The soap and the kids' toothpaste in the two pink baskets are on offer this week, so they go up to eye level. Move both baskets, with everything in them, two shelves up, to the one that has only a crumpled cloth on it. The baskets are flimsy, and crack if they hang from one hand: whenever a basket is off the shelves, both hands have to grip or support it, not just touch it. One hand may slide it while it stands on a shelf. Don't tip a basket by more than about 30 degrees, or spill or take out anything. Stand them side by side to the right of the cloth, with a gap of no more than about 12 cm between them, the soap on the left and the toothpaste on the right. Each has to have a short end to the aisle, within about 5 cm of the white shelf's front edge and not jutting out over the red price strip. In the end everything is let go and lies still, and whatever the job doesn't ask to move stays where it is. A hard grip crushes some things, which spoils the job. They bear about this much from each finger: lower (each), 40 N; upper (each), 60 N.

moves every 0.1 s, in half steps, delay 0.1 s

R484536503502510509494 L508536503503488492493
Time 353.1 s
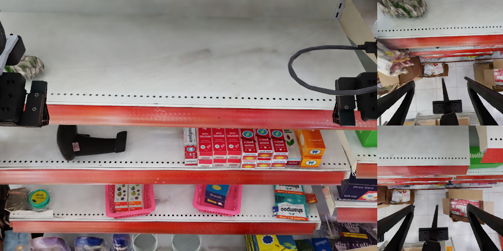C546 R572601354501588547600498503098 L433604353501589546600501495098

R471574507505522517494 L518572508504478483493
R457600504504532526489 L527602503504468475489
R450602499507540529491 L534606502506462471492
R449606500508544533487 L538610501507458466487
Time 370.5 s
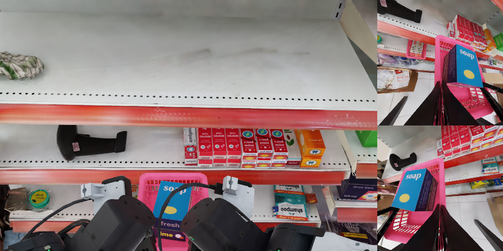C546 R510649336475568569595532502004 L479650336522566572593465504004

R453318526528510513498 L452312524529500496496
R453318526526510514498 L455312525527502494496
R453320534525508515498 L455314530526504493496
R450322540525508515498 L453316537526504493496
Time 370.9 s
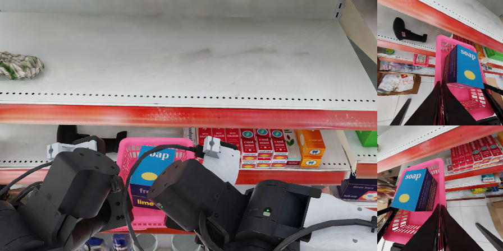C546 R502627338477564573595531503004 L471628339520563575594466504004

R453348567522506515498 L454338563527506491496
R457370593521506514498 L459362586526506490496
R466414614514502512498 L473404611520506490496
R475438628512502513498 L483428621520506490496
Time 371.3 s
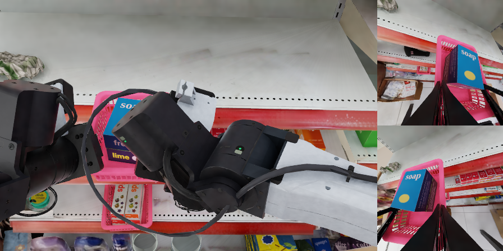C546 R493610350478559577595531503004 L462611351519560578594466503004

R486470628506500513498 L495458623515506489496
R491484624504496513498 L498480620510504491496
R494480624504496513498 L501474620510502491496
R495470626505496514498 L502464622512502492496
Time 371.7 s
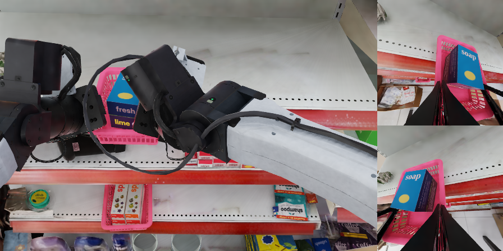C546 R491614372480561577595530500004 L460615374521561576594465503004

R493472620505496514498 L500464616512502492496
R493476614505496514498 L499468609512502495496
R492486599505496514498 L498478596512502495496
R494494589505496514498 L499486585510502496496
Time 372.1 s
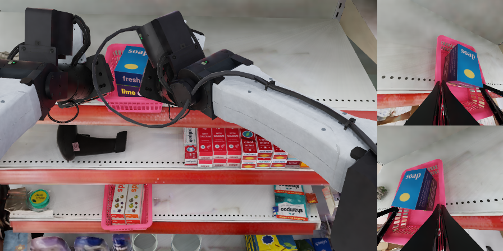C546 R492615392480560577595531501004 L460615394522559578593463502005

R492502566504498513497 L498496564507502496496
R493512552501496510497 L498504548506502497496
R491512529500496508497 L499504525
R492512515498496507497 L499504511
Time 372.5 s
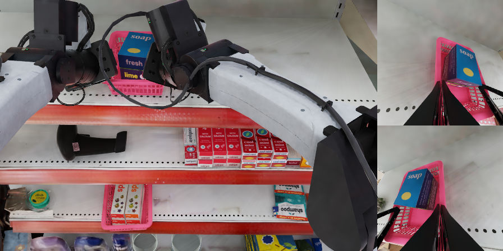C546 R492614403478556580594534502004 L460615405522555580593462501005

R493512507497498506497 L498504504
R493512507497498506497 L498504504
R494512505497498506497 L500504503
R494512505496498504497 L500504503
R494512505496498504497 L500504503
R494512505497498506497 L500504503
R506500503497496506514 L490494504497502500514
R515488502494498505514 L480482505497502500513
R517466501508496512516 L480456505509502495515
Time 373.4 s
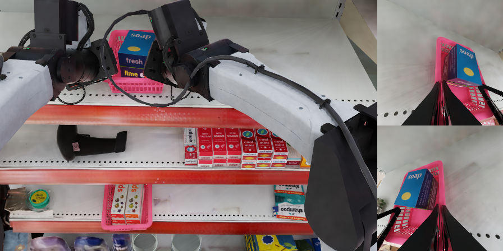C546 R492615404477557579593536501012 L460616405523556579592461502012

R513436499523496517506 L484420506527504494505
R513424494527496524500 L487404504533504489500
R515408484530496530500 L495402491533506486500
R515408478524496532500 L498418477528508486500
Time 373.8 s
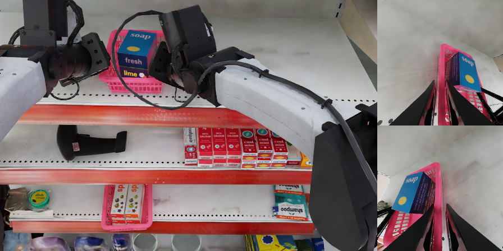C546 R493615406472551581589545503022 L457613408524551582589454502021

R517424474517496531500 L499424472523508487500
R520444463507496523500 L495438462513508491500
R522452453503496516500 L492444453509508495500
R519448429501496510500 L492446426506510500500
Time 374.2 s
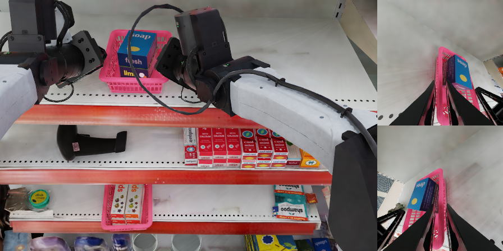C546 R494612404465544583582558504022 L456611405529547583584446502021

R517446409498496507500 L496446406506510503500
R509444384497496497500 L503442384504510510500
R498444370499494487500 L506440373505510517500
R489458359504492486506 L500454365509510519506
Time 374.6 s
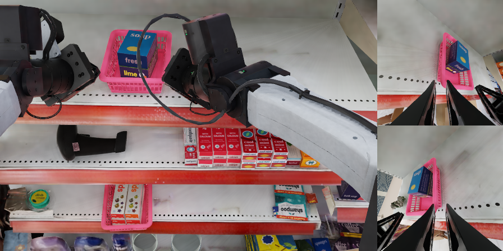C546 R496613390464553577581558498022 L455611390530555578582444508021

R493474364511496488506 L490472364516510521506
R493524391511498488500 L482524387514508522500
R491566416511498485500 L475564415512508522500
R493602450509498483500 L471600448509508522500
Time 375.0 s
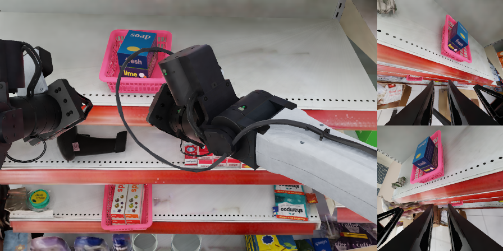C546 R491617369463557573585553502028 L454615369529558576584447508027

R492616467506496483500 L473612468509510522500
R491618484506496483500 L478614482509512522500
R486630491504494480500 L481614491507512520500
R485636495502492479500 L482616498507514520500
